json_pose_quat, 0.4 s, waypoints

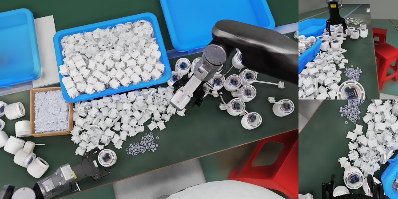R 373 -128 108, -19 30 -93, 79 61 3, 68. L 236 165 78, 25 -87 -43, -96 -27 0, 52. Camera 181 37 952, 24 -5 -97, -22 -97 0
{"right": {"position": [0.373, -0.128, 0.108], "rotation": [0.156, -0.429, -0.885, -0.095], "gripper": 0.068}, "left": {"position": [0.236, 0.165, 0.078], "rotation": [0.322, 0.673, -0.509, 0.429], "gripper": 0.052}}

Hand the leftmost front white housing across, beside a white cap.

{"right": {"position": [0.403, -0.143, 0.088], "rotation": [0.131, -0.319, -0.938, -0.043], "gripper": 0.069}, "left": {"position": [0.212, 0.263, 0.057], "rotation": [0.292, 0.710, -0.457, 0.450], "gripper": 0.011}}
